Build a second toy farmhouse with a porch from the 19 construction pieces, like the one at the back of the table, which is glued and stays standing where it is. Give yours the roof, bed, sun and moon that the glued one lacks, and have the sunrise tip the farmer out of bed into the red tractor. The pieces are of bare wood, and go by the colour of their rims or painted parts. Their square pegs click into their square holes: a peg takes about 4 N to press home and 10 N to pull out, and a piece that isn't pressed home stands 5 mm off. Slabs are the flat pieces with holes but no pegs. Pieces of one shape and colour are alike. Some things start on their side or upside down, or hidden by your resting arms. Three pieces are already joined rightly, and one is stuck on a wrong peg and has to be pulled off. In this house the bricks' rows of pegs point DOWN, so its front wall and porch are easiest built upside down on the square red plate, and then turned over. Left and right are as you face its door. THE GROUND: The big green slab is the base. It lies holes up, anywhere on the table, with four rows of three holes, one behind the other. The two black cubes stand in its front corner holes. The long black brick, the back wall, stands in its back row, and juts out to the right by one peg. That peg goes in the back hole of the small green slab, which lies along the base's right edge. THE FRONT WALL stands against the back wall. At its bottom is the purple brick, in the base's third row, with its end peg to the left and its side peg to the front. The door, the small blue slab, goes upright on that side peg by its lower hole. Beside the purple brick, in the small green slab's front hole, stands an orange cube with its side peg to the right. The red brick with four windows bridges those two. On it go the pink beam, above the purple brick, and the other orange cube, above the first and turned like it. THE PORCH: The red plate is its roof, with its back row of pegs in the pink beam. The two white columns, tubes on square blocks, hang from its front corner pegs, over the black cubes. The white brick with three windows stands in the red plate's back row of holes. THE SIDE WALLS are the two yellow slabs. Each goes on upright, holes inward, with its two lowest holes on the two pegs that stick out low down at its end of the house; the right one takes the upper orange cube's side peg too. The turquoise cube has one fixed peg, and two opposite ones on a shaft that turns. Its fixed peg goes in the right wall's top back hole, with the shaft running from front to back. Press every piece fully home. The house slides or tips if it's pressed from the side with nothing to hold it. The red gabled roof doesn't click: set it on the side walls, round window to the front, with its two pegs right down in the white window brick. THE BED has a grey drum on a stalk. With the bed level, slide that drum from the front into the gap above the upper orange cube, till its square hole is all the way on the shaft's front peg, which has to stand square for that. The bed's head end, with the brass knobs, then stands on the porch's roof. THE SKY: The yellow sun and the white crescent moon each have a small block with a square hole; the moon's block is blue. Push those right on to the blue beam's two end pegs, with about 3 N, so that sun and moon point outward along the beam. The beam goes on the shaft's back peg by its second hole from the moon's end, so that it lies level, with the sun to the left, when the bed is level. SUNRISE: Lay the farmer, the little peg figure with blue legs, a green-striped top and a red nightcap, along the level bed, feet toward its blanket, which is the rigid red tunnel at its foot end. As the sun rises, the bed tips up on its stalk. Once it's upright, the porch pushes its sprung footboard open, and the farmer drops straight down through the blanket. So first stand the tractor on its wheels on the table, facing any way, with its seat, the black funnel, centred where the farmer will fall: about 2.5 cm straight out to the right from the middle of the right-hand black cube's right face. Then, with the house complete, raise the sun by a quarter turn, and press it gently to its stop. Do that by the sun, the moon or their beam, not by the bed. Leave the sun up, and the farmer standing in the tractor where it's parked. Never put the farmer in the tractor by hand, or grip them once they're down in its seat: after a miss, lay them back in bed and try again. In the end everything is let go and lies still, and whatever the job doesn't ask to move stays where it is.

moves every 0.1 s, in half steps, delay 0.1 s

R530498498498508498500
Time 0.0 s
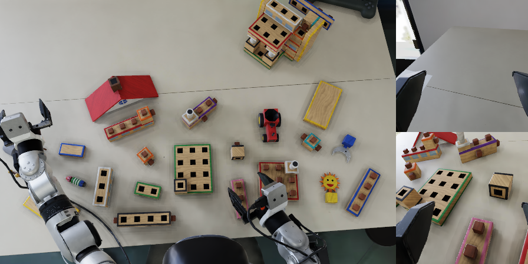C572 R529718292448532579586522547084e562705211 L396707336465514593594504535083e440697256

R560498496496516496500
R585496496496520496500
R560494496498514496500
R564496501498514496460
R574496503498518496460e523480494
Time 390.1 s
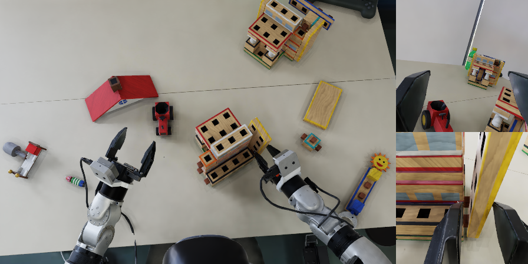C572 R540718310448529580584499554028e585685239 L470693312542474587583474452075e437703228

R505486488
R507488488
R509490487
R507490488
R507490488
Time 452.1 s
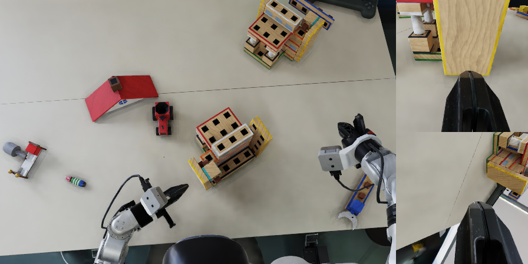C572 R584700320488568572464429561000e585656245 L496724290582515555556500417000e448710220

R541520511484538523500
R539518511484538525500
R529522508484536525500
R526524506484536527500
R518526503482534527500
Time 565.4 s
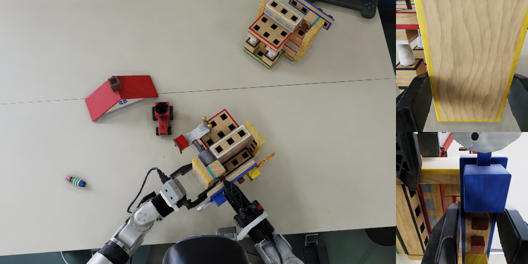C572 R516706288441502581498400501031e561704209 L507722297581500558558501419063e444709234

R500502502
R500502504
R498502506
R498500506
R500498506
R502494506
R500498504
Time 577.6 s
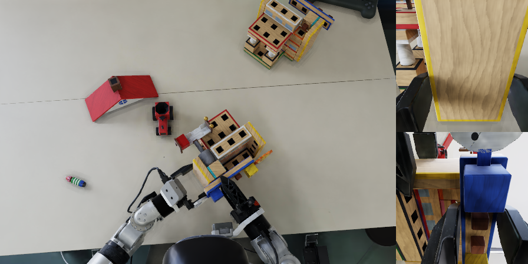C572 R515706290443503582498400502031e556707210 L508722297582501557557501418063e445709234

R500500498
L502500498
R500498498500500500514
R498498498500500500514
R502498500500502500510
R504502502
hold
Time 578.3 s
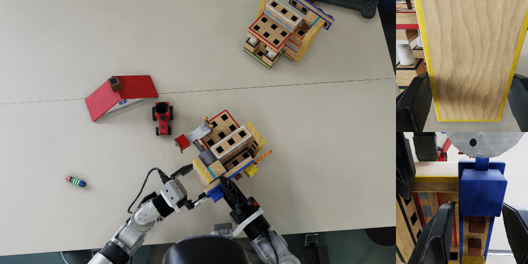C572 R514705290442503581498400502044e556707210 L508722297582501558558501418063e445709233

hold
hold
hold
hold
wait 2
R509500487 L500500500500502500514
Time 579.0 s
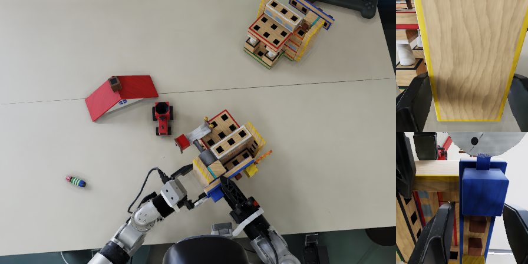C572 R514705290442503582498400502044e557706210 L508722297582501558558501418063e445709233

R518500477 L500500500500502500514
R520496471 L500500502500500500510
R513492483 L495502508
R511494487 L496502506
R511496487 L496504504
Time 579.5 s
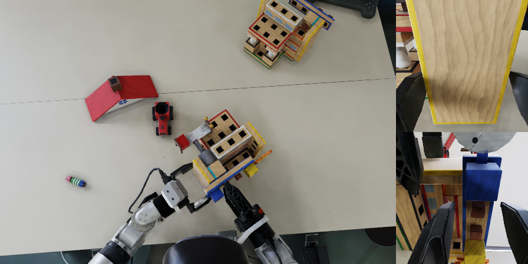C572 R517706286443503582498400503044e558703206 L509721296583500556556501417075e445709233

R513498485 L496504502
R511496485 L496504502
R511496485 L496502502
R511496485 L498502502
R509496489
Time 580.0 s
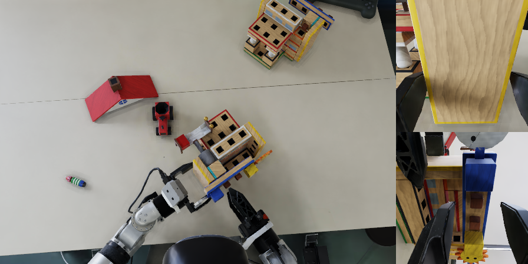C572 R519705283443503582498400502044e559700203 L508721296582500557557501418075e445709234

R504496494
hold
hold
hold
L487500491
L475500484
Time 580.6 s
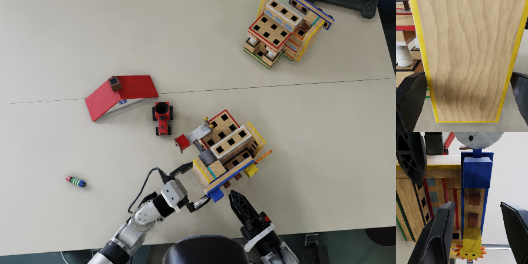C572 R520705282443503582498400502044e560699202 L508722296582501557557501418075e444709233

L473498480
L485490485
L489490487
L487492487
L487494487
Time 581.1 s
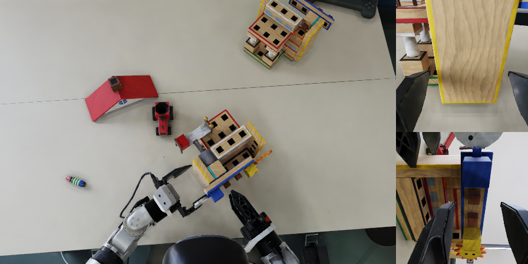C572 R520705282443503582498400502044e560699202 L503722294582502557557502418075e442707230

L487494487
L487494487
L487494487
L491494491
L494494494
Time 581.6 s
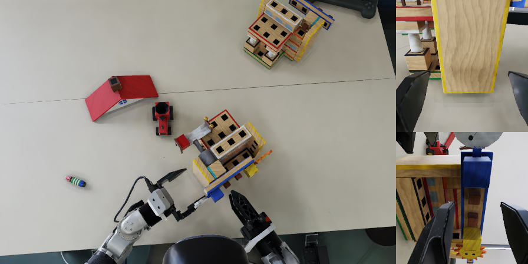C572 R520705282443503582498400502044e560699202 L500722292582502557557502418075e440706228

L498494496
L498496496
L500496496
L500496496
L500498496
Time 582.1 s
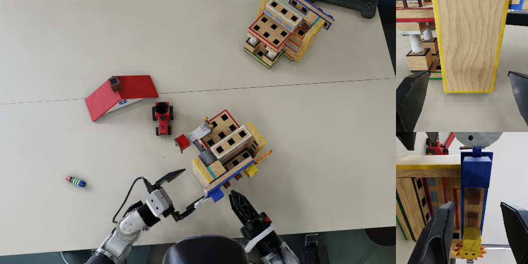C572 R520705282443503582498400502044e560699202 L500722291582501557557502418075e440706228

hold
hold
hold
hold
L470498504496490502500
L439496508492478501500
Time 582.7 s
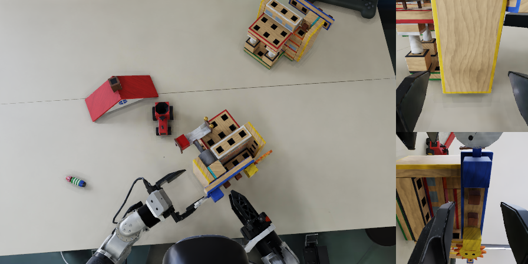C572 R520705282443503582498400502044e560699202 L499722291581501558558501419075e439705226

L423492510490472501500
L422486520490470501468
L420484528490468501468
L428486529490470501481
L429486535490470501500
